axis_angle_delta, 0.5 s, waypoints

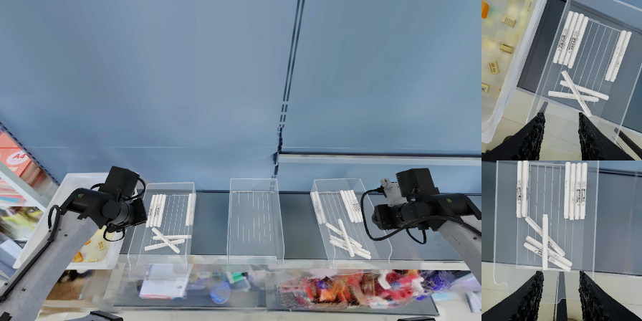R 293 -372 203, 38 3 -93, 7 -100 0, 36. L 284 363 208, 36 8 -93, 36 -93 5, 35. Camera -67 38 890, 65 1 -76, 1 -100 -1

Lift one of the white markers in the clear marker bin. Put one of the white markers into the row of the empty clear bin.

right position: 2.3 4.4 -14.0; rotation: 0.31 0.95 -0.01 2.8; gripper: 3.5
left position: 1.8 -4.7 -14.3; rotation: -0.07 -0.01 1.00 31.4; gripper: 3.5
